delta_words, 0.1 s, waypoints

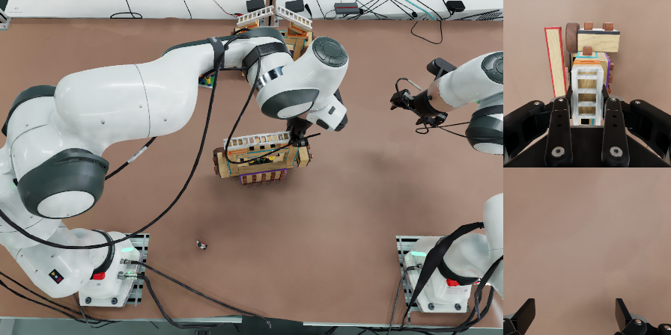R 473 843 463, -4 97 25, 85 17 -50, 88. L 108 786 365, -8 100 -1, 17 1 -99, 32. Camera 1044, -1 95 33, 100 1 0

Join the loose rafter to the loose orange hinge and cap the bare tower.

R right 0 tipaway 0 L left 5 down 15 near 4 tipnear 1 cw 1 tipleft 3 close 32
